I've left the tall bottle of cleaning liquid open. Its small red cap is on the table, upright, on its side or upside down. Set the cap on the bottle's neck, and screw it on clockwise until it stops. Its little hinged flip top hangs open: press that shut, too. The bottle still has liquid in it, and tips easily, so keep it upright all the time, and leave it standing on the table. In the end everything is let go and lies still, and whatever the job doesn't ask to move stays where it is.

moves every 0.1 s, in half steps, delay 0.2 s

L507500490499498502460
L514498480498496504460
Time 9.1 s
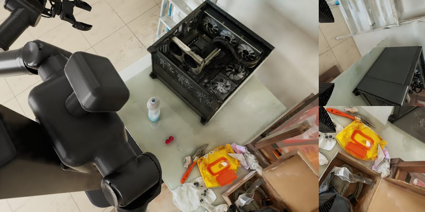C571 R582733223522583551590503457106e488703194 L420729443581558510513499401105e345677354

Re494478480 L516496475497498505460
Re493472472 L516496475497498505465
R498500495 L514498480498498504480
L512498479498496504490
L513498477498496504500
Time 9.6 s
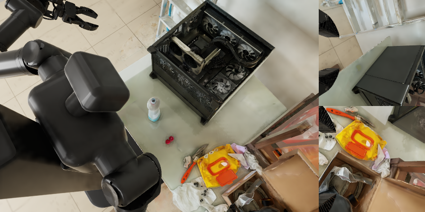C571 R582733223522583551590503457106e488700191 L424729438579561511515498401054e344676351

Re492470474 L516496475497498505500
Re492466470 L516498475496496505500
R497502492 L516496475497496505500
L512498479
L514496480498498504500
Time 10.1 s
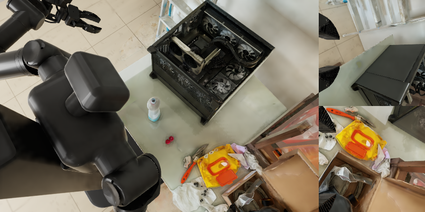C571 R582733223522583551590503457106e487697189 L427729432575564513520496402051e343674348

L513498477496496505500
Re497478483 L516496475497496505500
Re497478483 L516498476
L516496475498498504500
L516498475497496505500
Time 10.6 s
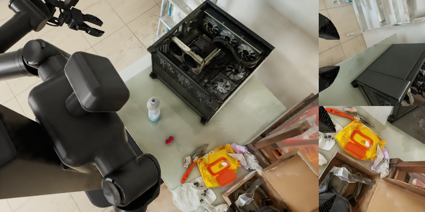C571 R582733223522583551590503457106e487695187 L431728426573567513522495403051e342673347

L516496475497496505500
L512498479
L514498480498498504500
L515498478497496505500
Re498488490 L518494475497496505500
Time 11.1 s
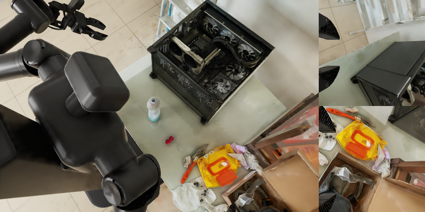C571 R582733223522583551590503457106e487694186 L435728420569571514526493404051e342673346

Re498486490 L519494478
L519494478498498504500
L517496477497496505500
L520494476
L519494478498498504500
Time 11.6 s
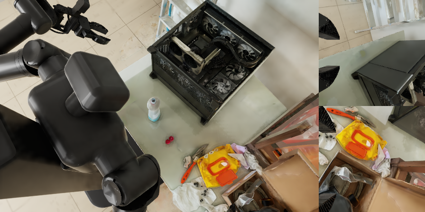C571 R582733223522583551590503456106e486692185 L439728414565574515530492405051e342674347

R497500505 L517496477497496505500
R497500507502498501500 L520492481
R494502508502496501500 L519492478498498504500
R495504506503496499500 L517494477497496505500
R494504508503494499500 L521492479e504500524
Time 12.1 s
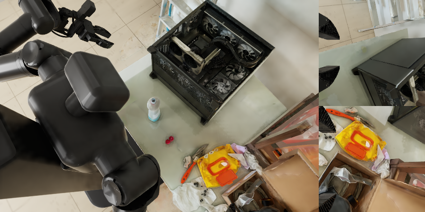C571 R581733224521583552590503457106e486692185 L443727408562577514534491406051e344677350

R494504508 L521494479501498503500e500486524
R494504508504496502500 L516498476497496505500
R493504510 L515498478497498505500
R494504508504496502500 L517494482498498504500e498474532
R493504510e498492495 L516496479497496505500e495462533
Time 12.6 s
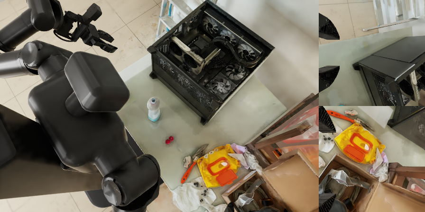C571 R580734225520582554592504460106e486693186 L447726402558580515537491408051e345677356

R493504510502496501500e496492494 L513500477497496507500
R492504507502494501500 L515500478497498505500
R493502510503494499500 L516500476498498504500
R494504508502496501500 L516500475497498505500
R493504510504496502500 L515500472496498505500
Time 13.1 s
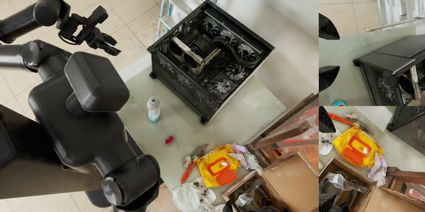C571 R579734228517581556593505464106e485692185 L452725396554582516541491409051e346671365

R492504512504494502500 L515500474496498505500
R492504512504494500500 L516500475497496505500
R492504512504494500500 L516500475497498505500
R490504511504494502500 L515502472496498505500
R490504513504494502500 L515500472497496505500
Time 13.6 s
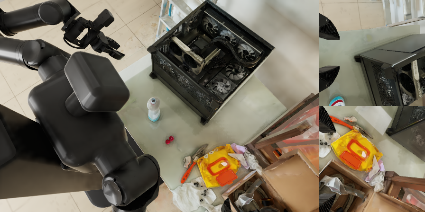C571 R577735230515579559595506468106e485693185 L456724390550585516544490411051e348666372

R491504514504494500500 L516500470497498505500
R491504514504494500500 L516500470496498505500
R491504514504494502500e498492495 L516500475496498505500
R491504514504494502500e499490493 L515500474497498505500
R491506509502494501500 L515500474497498505500
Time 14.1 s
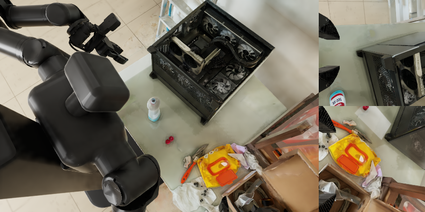C571 R575735233511577563596508474106e484693186 L460724384546587515548490413051e352662381

R490506511504494500500 L516500470496498505500
R490506513504494500500 L517500473497498505500
R490506513504494502500 L515500472497498505500
R491504514504494502500 L515500472496498505500e532496535
R491504514504494500500 L515500472496498505500
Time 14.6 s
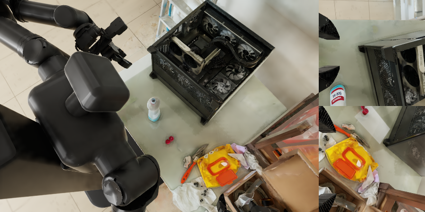C571 R573736236507576565597509479106e484692185 L464723378542590515551490415051e360659391

R491504515504492500500 L516498475498496504500
R490504513504494502500e500492496 L515498474498496504500
R491504514504494502500e501492494 L515498472497498505500
R490506511504494500500 L515498472497498505500
R490506513504494500500 L515500474497498505500
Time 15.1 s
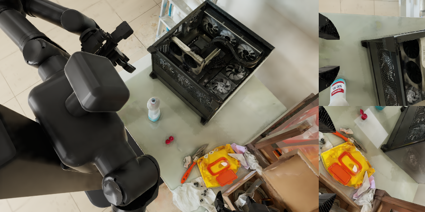C571 R571737239504574567598509485106e484693185 L468723372537592514555490417051e370656400

R490506513504494502500 L515500474497498505500
R491504514504494502500 L515500474497498505500
R491502514504494500500 L513500473496498505500
R491502514504492500500 L513500473496498505500
R491504514504494502500e504492495 L514498476497498505500
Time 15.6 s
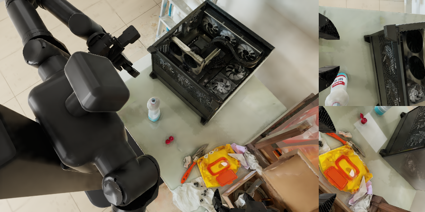C571 R569738242500572570599510490106e484692185 L473723366533593513558490419051e384651408

R491504514504494502500e503490493 L516498475497498505500
R490506511504494500500 L516500475498496504500
R490506511504494500500 L516500475498496504500
R490506513504494502500 L515500474497498505500
R491504514504494502500 L516500476497498505500
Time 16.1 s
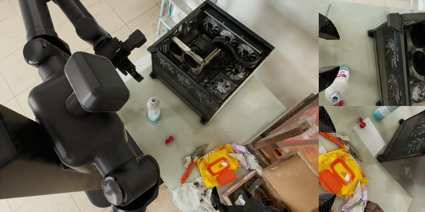C571 R566739245496569572599510496106e485692185 L477722359529595511561491421051e399647413

R491502514504494500500 L517500477497498505500e566472505
R491502514504492500500 L518498475498496504500e568470501
R491504514504494502500e506492496 L518498480501496503500
R491504514504494502500e505490494 L516500476498498504500
R490506511504494500500 L516500476497498505500
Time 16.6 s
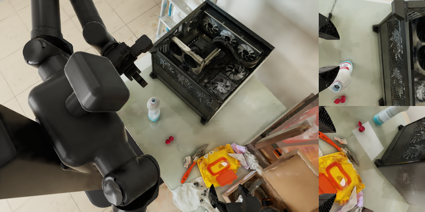C571 R564739249491567574599511502106e486692185 L480722353524596510564492423051e415642414

R490506511504494500500 L517500477498496504500e557482491
R490504513504494502500 L520500476498496504500e556484489
R490502513504494502500 L519500478498498504500
R491502514504494500500 L520498476498498504500
R491504514504492500500 L518500475498496504500
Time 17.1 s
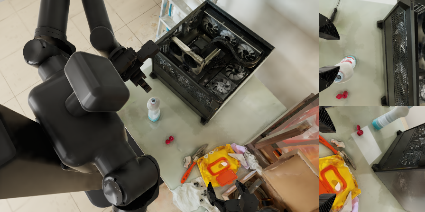C571 R562740251487565575599511507106e487692185 L484722347520598509566493425051e429640412

R491504514506494501500e509492495 L518500475496496503500
R491502514504494500500e509490495 L516502476496496503500
R489506508502494501500 L518502475498496504500
R490506511504494502500 L516502475497498505500
R491504514504494502500 L518502475498498504500
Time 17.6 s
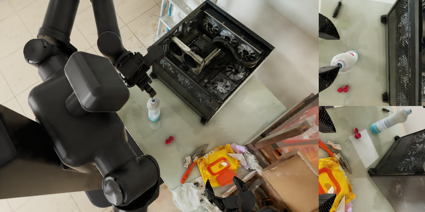C571 R560741255483562576599511513106e488691185 L488723341516598507569494428051e440641409

R491502514504494500500 L518502475498496504500e535526488
R491502514504492500500 L516502475497496505500e533530487
R491504514504494502500 L517502473496496505500
R491502514504494502500 L516502475
R491502514504494500500e511492496 L516504475496496503500
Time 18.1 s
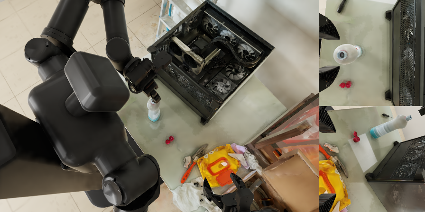C571 R558742258478560577598511519106e490692185 L493723335512599506571496430051e449645405

R491502514504492500500e513490495 L516506476497496505500
R490506513504492502500 L518508475
R490506513505494503500 L516508475498496504500e528530482
R491504514504494500500 L516508476496496505500e523532484
R491504514504494500500 L515508474496496505500
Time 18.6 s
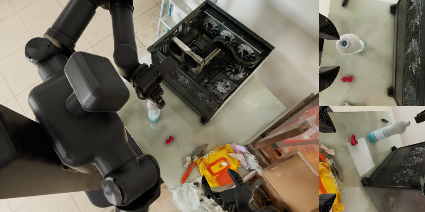C571 R555743261473557578596511525106e492691185 L497725329509599505573497432051e457648401

R489502515504492500500 L517506473
R493502510504494502500e511492496 L512504479499498502500
R493502510504496502500e512490497 L510510483498498504500e515522487
R490506511503494499500 L513514482498498504500e515526487
R489506515504492500500 L513518477496498503500
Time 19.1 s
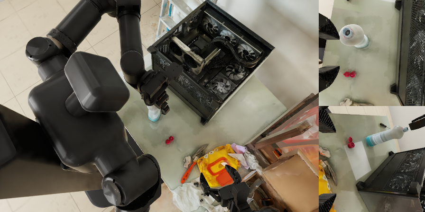C571 R554743264469554578595510530106e494692186 L500726324506600503575498434051e463653396

R491504515504492500500 L513516477496498503500
R491504515504494502500 L515516478498496504500
R491504515505494503500 L514516480
R491502514506494501500 L511516481499498502500
R491502514504494500500e516494499 L509520485
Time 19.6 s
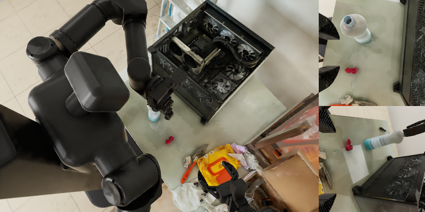C571 R551745268464551578593510537106e496692187 L503730318503600502576499435051e467657392

R491502514504492500500e516492499 L509522485499498502500
R488506512504492502500 L509524485e509530486
R489506515504494502500 L509526485499498502500e507532486
R491502515504492500500 L506528483
R491502514504492500500 L508526484498500504500
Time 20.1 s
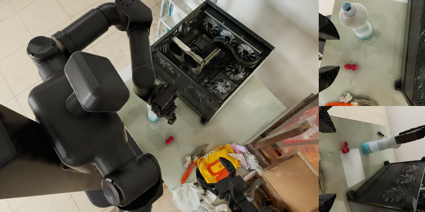C571 R548745271459548577590509542106e499693188 L506736315502600501577499437051e470661388

R491504514504494500500 L509524486
R491504514504494500500e515494501 L508526488
R491504514504494502500e518492500 L505528489
R492504512504494502500 L502528490
R492504512504494500500 L504528491
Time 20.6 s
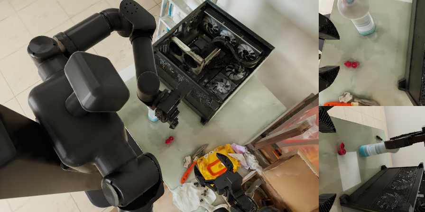C571 R546746274454546576587507548106e502694190 L508742311501600500577500437051e472666385

R492502512504494500500 L505530489
R491502514504494500500 L505530489e501528489
R491504514504494500500 L504530491e499530488
R492504512504494502500e516496503 L500528491
R492504512504494502500e519492502 L502526490
